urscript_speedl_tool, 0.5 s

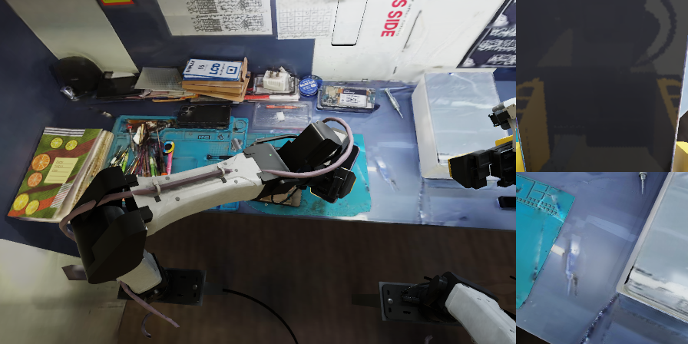R 360 506 241, -23 78 59, 94 3 34, 93. L 111 617 256, 57 78 26, 72 -34 -60, 69. Camera 739, -9 91 40, 100 9 0

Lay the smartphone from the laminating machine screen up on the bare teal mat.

speedl(in_tool([-0.002, 0.005, -0.002, -0.02, -0.03, 0.01]), a=5) # right
rq_move(0) # right
speedl(in_tool([-0.023, 0.016, 0.059, 0.41, -0.43, -0.36]), a=5) # left
rq_move(98) # left
